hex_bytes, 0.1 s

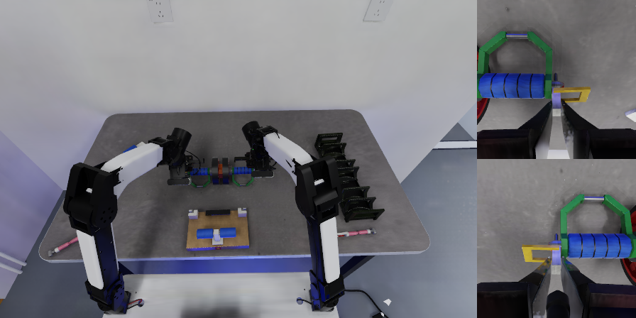R 66 727 580, -3 95 31, -100 -2 -4, 9. L -209 725 570, 1 90 43, -100 2 -3, 9. Camera 815, 0 76 64, 100 0 0

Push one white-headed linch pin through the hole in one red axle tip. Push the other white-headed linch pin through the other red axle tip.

8087FB80C800800800C5C81480780D7F781A804C6A
